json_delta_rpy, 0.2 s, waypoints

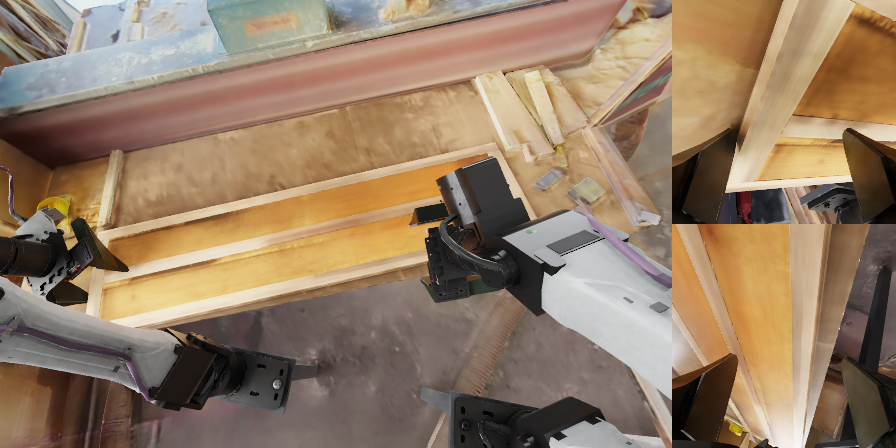R 241 -63 63, 37 12 -92, -87 -31 -39, 87. L 108 522 24, 21 -14 -97, 69 -68 25, 87. Camera 49 4 560, 40 16 -90, 18 -98 -9

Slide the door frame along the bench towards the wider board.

{"right": {"position": {"x": -0.3, "y": 0.0, "z": 0.1}}, "left": {"position": {"x": 7.7, "y": -24.6, "z": 5.7}, "rotation": {"roll": -5.2, "pitch": -0.8, "yaw": 1.7}}}
